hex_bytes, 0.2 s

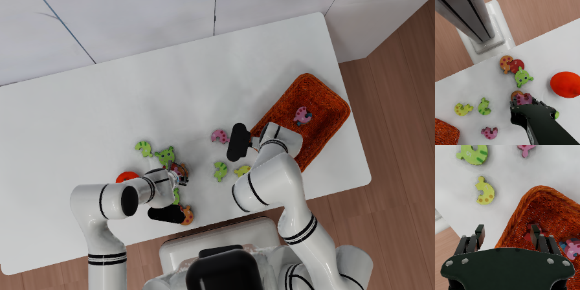R 136 1279 144, 1 100 0, 25 0 97, 62. L -128 1365 82, 2 99 11, -98 0 19, 50. Camera 1417, 0 99 13, 100 0 0

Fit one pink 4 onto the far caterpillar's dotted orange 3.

80080080080080080000169375684E8457DAAAD674
